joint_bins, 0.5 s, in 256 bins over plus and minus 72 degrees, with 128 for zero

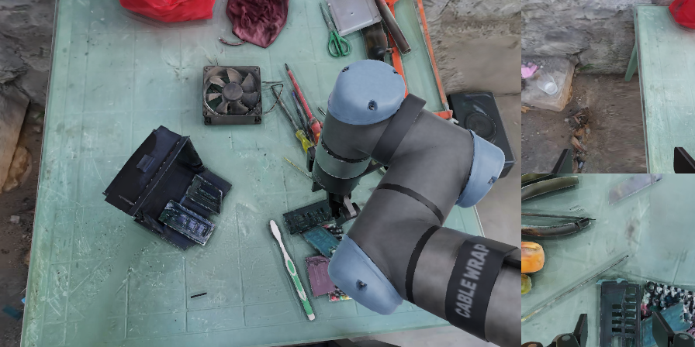R joints -42 -101 -121 -55 95 122, 375 -182 48, -15 -4 -99, -95 -26 16, 60. L joints -45 -52 -111 -86 70 41, 371 476 421, 48 -2 -88, -1 -100 2, 87. Camera 218 -12 692, 33 -9 -94, -11 -99 5

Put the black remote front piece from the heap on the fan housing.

128 126 126 131 128 128 176 128 128 128 128 128 128 253
